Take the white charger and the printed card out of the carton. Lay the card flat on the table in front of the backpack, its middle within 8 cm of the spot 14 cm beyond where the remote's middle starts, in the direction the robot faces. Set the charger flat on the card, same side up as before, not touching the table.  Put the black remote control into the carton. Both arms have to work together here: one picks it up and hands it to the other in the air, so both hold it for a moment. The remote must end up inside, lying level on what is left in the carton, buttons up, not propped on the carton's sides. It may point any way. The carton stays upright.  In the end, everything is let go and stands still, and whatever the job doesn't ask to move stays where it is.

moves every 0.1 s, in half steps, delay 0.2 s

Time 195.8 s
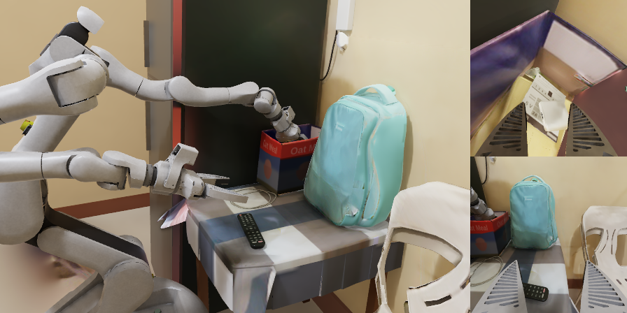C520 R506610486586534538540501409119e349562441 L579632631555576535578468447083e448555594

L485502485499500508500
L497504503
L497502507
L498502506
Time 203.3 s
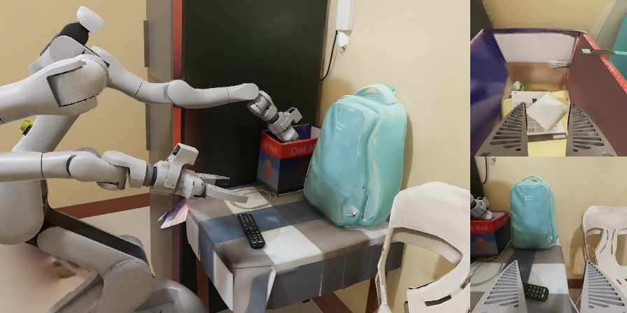C520 R506610486586534538540501409119e349562441 L581632630563572530544500410082e447558593

L496476500506500492490e479548489
L491476501506500492490e475552487
L487474499504498491490e472554484
L483466493506500490490e468556483
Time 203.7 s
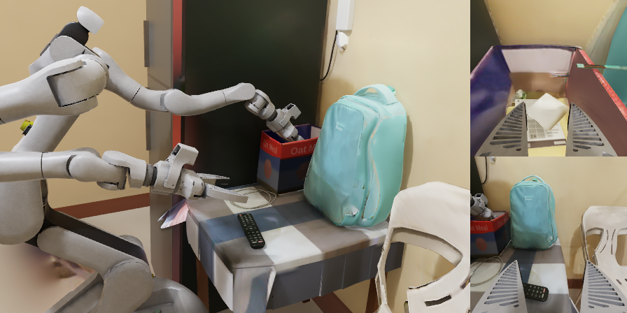C520 R506610486586534538540501409119e349562441 L582626631567567533544500410082e443566591

L479462489507500488490e465558481
L471462486505500487490e461558479
L465458481505500487490e457556478
L458454476505500487490e455554477
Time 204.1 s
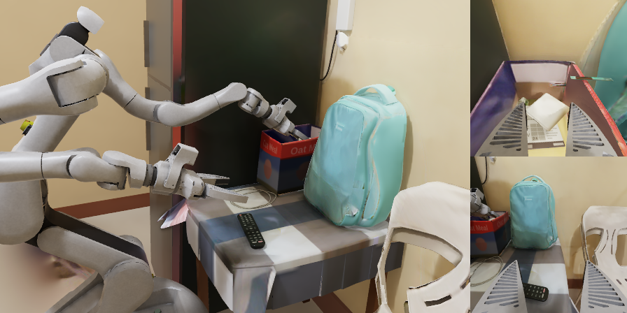C520 R506610486586534538540501409119e349562441 L579617629573558536544500410082e437577588

L453454472504502486490e453552476
L446452469503502488490e452550476
L439450468503500488490e450548475
L435446469504500486490e447546472
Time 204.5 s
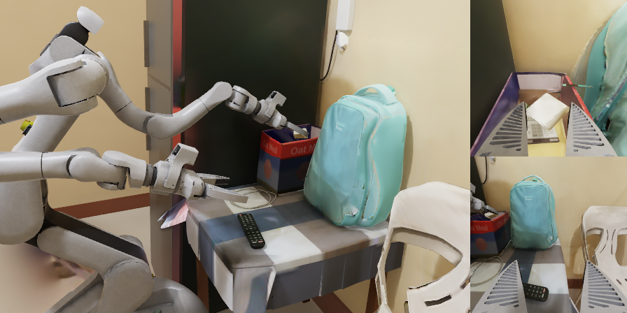C520 R506610486586534538540501409119e349562441 L572605624579549537543498410082e428588583

L432448465504502486490e445544471
L428450466501500487490e446538473
L427450468501500487490e448534474
L426450469501500487490e448530474
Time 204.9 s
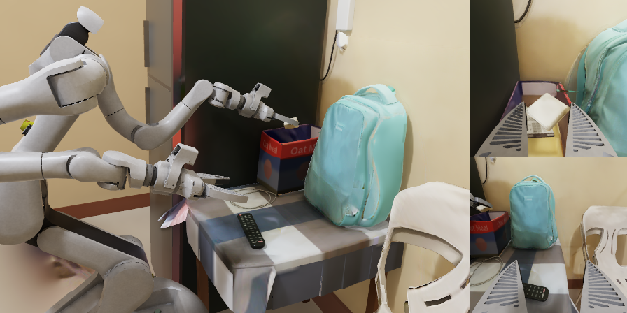C520 R506610486586534538540501409119e349562441 L559592618584539537542496409082e418596578

L426456474500500489490e452526476
L430460475499500491490e455522477
L434462477499500491490e459520479
L441466480499500491490e461516479
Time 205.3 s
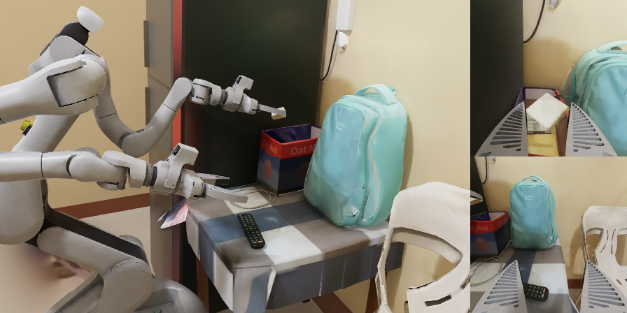C520 R506610486586534538540501409119e349562441 L545580612588530537541493409082e409602574

L449474483500500494490e468514484
L457482489500500496490e475510487
L467488495e480506490
L479494498e490504494
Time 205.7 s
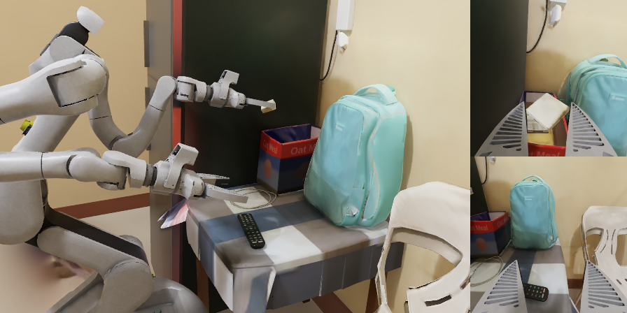C520 R506610486586534538540501409119e349562441 L536573608590525537540490409082e402605570

L489500500e493502497
L494502504
L497502501
hold
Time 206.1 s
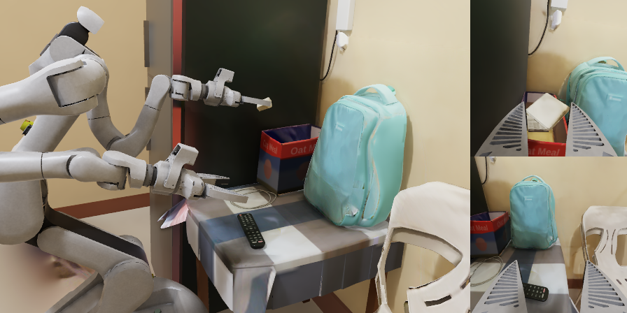C520 R506610486586534538540501409119e349562441 L532571607590524537540490409081e401605569

hold
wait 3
L506504496e496502500
L524510478500504500490e501500503
L548520453499510502490e508496506
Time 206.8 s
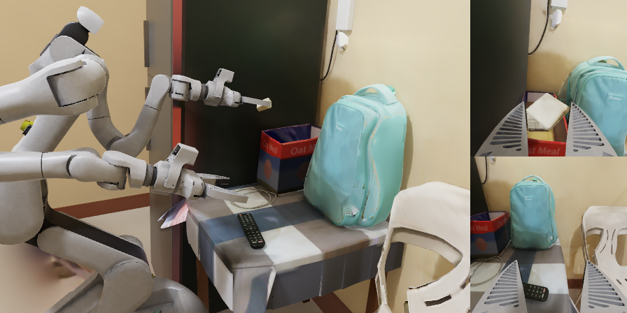C520 R506610486586534538540501409119e349562441 L531571607590525537541490409081e401605570

L568534431498514504490e520492508
L581546414498514506490e528490511
L586562401494514508490e533486514
L585580394495514513490e539484516
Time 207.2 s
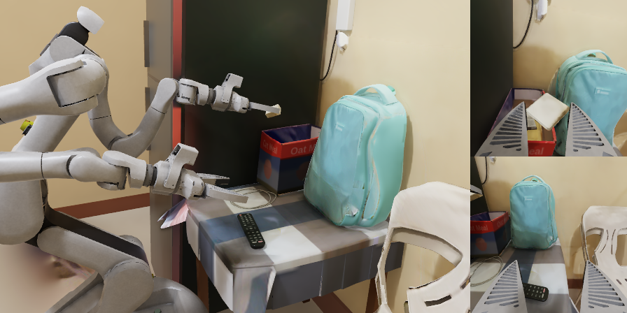C520 R506610486586534538540501409119e349562441 L542577595592527530534490406081e403604571

L579598394494514515490e541480517
L565616399494512519490e541480517
L549634412495506524490e543478518
L532646429494500526490e541476517
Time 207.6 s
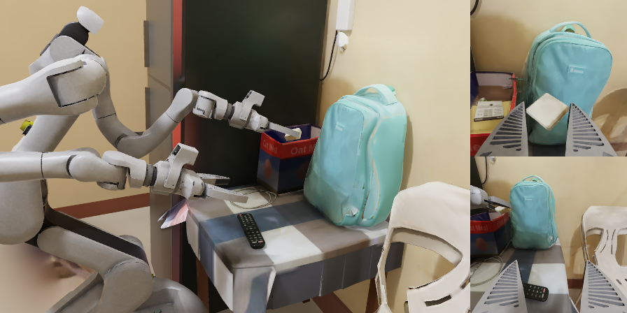C520 R506610486586534538540501409119e349562441 L558596571591538518524488404081e411601573

L513654453497496529490e539476516
L496658479500492530490e537476515
L481650499500488530490e533476514
L468640519501486529490e530478512
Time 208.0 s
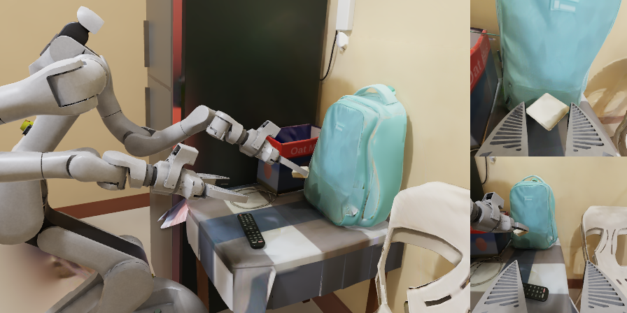C520 R506610486586534538540501409119e349562441 L563627556582556515525489404081e419596576

L465620533505486526490e524480510
L463598537506486522490e520482508
L470568531504488517490e517486507
L483538525502492510490e509492504
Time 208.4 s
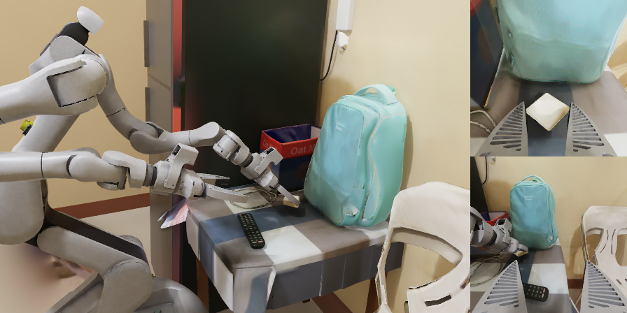C520 R506610486586534538540501409119e349562441 L556655558567571522535496407081e424592578

L495514513e504498502
L498504504
hold
hold
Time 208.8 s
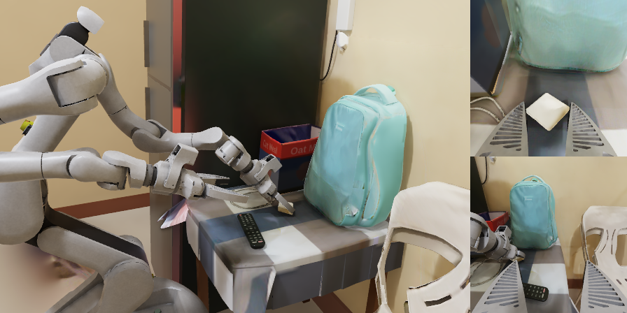C520 R506610486586534538540501409119e349562441 L552662561561575526539500408081e426591579

hold
L502502501500500500529
L500502500500500500529
L500500500500500500526
L500500500500500500505
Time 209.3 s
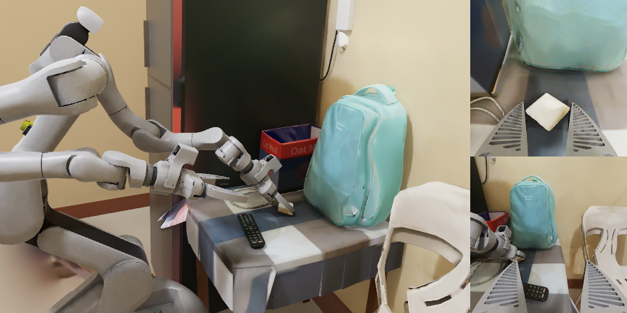C520 R506610486586534538540501409119e349562441 L552662562561575526540500408094e426591579

hold
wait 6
L503492497501502498500e497502501
L511468489500508494500e490506502
L518436482503514488500e481514503
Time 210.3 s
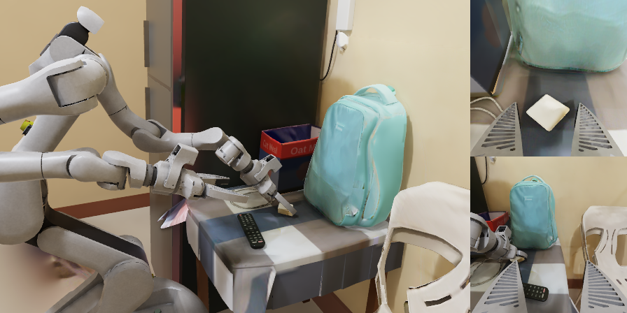C520 R506610486586534538540501409119e349562441 L553661561561574526539500408109e426591579

L518410482505518483500e474518505
L512388486506520481500e465522505
L501376503508520480500e461524505
L488372514513518479500e457524504
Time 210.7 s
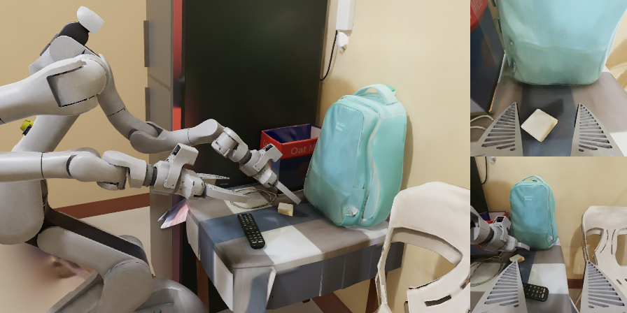C520 R506610486586534538540501409119e349562441 L557646558571567521530498405109e422593580

L473376530517514481500e457524504
L459386541516510483500e457522504
L452402549514504486500e460520503
L452424549513500490500e467514501
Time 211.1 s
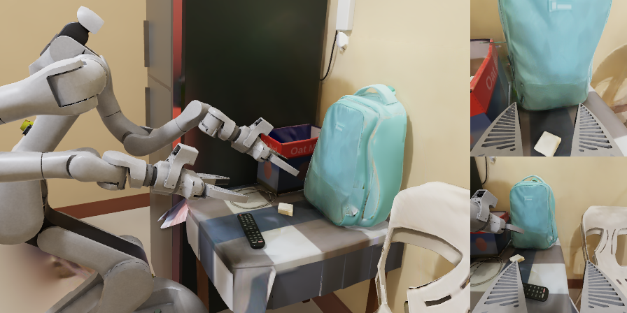C520 R506610486586534538540501409119e349562441 L554619563583553518519503402109e415598581

L459446541511500494500e475510503
L471470529507500499500e485506500
L486490514e494502500
L496500505
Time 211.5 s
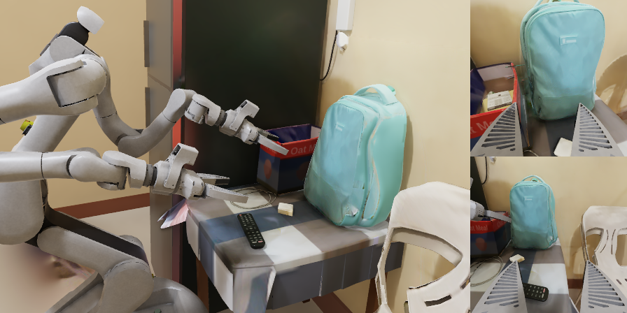C520 R506610486586534538540501409119e349562441 L546603571586546521518510402109e409600581

L498502504
L498502504
L497504503
L497504503
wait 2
L509498521498494499500e506498502
L532490574493482497500e523490503
L557484630481466494500e544478503
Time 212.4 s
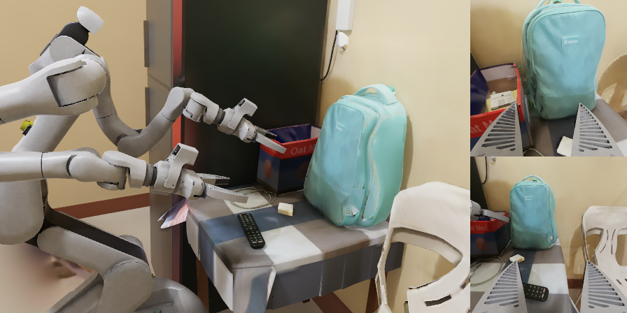C520 R506610486586534538540501409119e349562441 L545603573586546522519511402109e409600581

L566484666470454494500e562468502
L560494668462452497500e572460499
L550510646458454498500e572456498
L538522607457460499500e562458496
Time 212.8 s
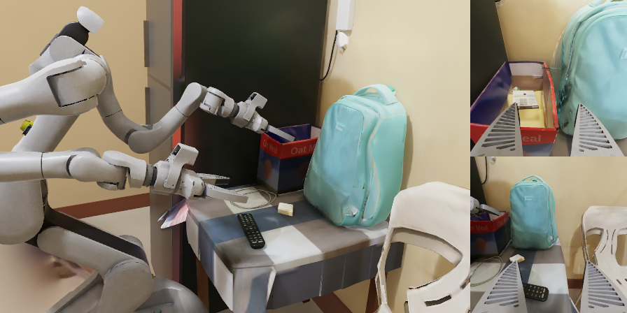C520 R506610486586534538540501409119e349562441 L554603603579550537545495411109e416596582

L525526565461470499500e550464495
L519514527475482498500e533476494
L511504505489492500500e514488497
L508496497
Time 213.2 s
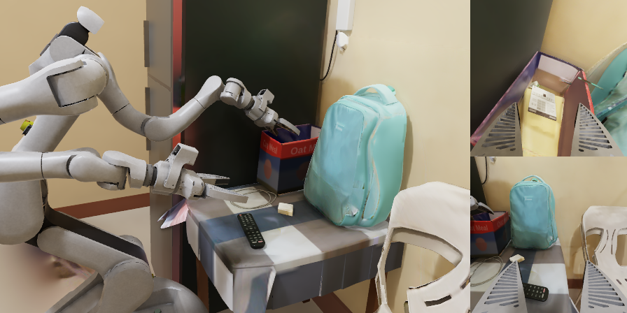C520 R506610486586534538540501409119e349562441 L559608624568561541566473430109e427589582

L505496498
L503498497
L503498497
L503498497
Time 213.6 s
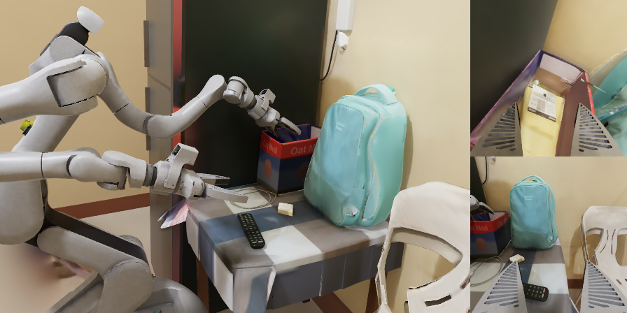C520 R506610486586534538540501409119e349562441 L560609624567562541568472432109e429588582

hold
hold
L504502502e501500503
L513510505501502503500e508492508
L524520514504504506500e517480511
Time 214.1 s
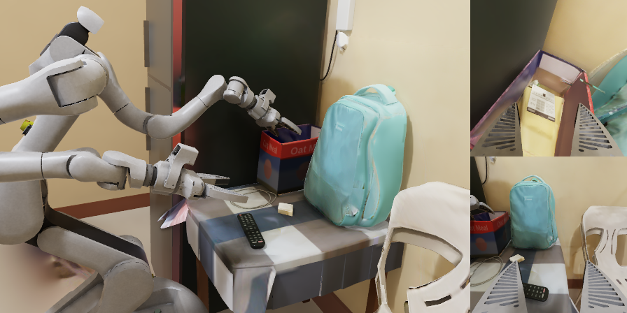C520 R506610486586534538540501409119e349562441 L561609624567562541568471432109e429587582

L533528525505504509500e526470515
L539534527506504511500e533460520
L541536528507506514500e538450522
L539538527509510515500e539444525
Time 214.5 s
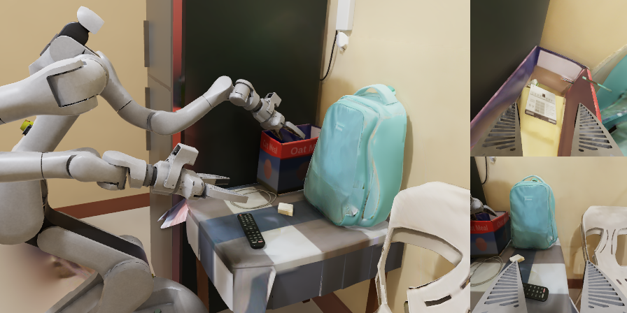C520 R506610486586534538540501409119e349562441 L566614626565565540567476430109e433583584

L535538525508512516500e539438525
L527538524508512518500e539432525
L522532515506514516500e537430522
L514528512506514516500e531434519
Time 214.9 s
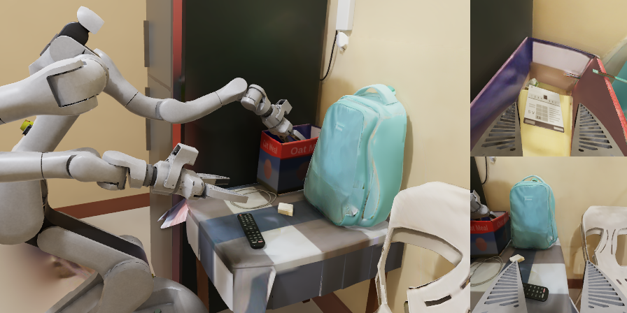C520 R506610486586534538540501409119e349562441 L573624631560570539564488424109e441572588

L505528509506514516500e527434518
L501522503505514515500e522440515
L493518506504510512500e517450511
L499508493501510507500e511462509
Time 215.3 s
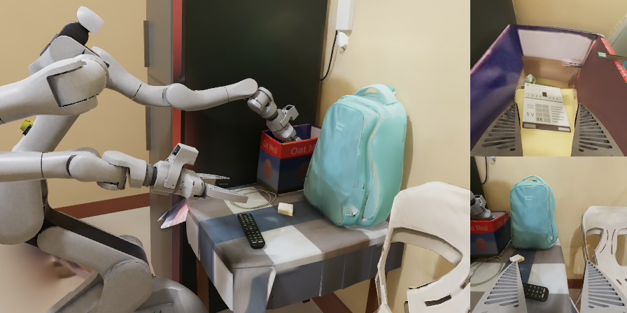C520 R506610486586534538540501409119e349562441 L575632632555575536556499417109e446560592

L497504501502506505500e506478507
L495502507e504488502
L504496495
hold
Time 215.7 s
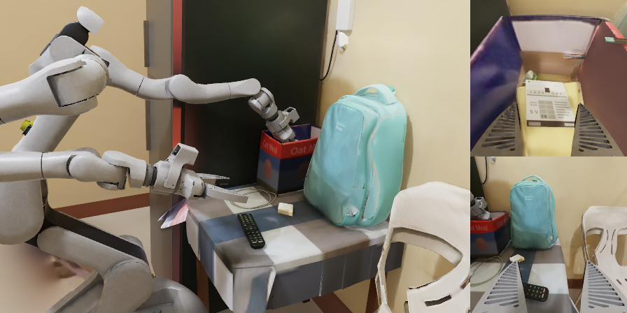C520 R506610486586534538540501409119e349562441 L574634632552578535552503414109e449553594

hold
hold
hold
L504508502e499498502
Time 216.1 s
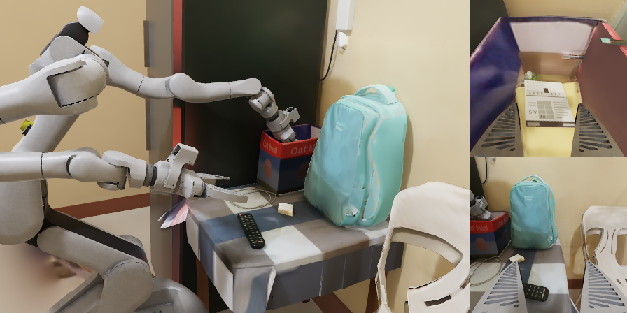C520 R506610486586534538540501409119e349562441 L574634632552578535551504414109e449551594

L507522505502500496500e504482506
L514520488e503478508
L493524517e500490506
L489514517
hold
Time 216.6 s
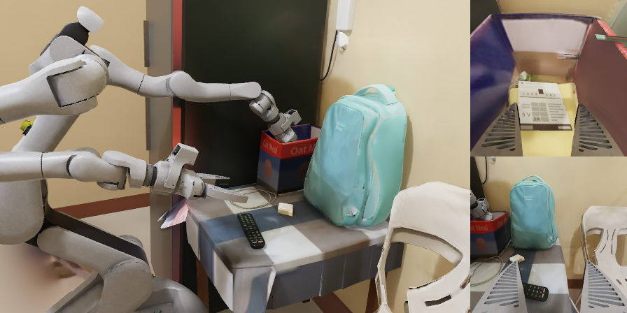C520 R506610486586534538540501409119e349562441 L576637631554577534551503414109e450549594

hold
hold
L499500502500500500460
L499500502500500500460
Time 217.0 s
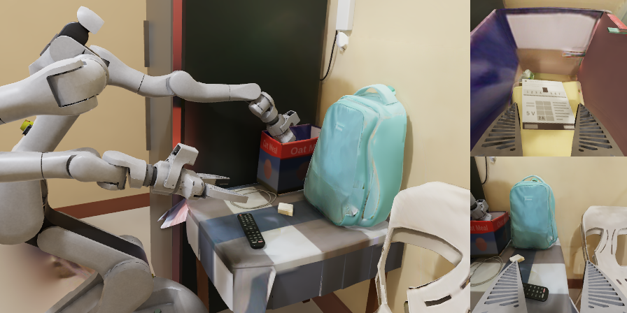C520 R506610486586534538540501409119e349562441 L575638632554577535551503414109e449549595

L499500502500500500460
L497502501502500501466
L497504501502500501478
L496504498e502492501
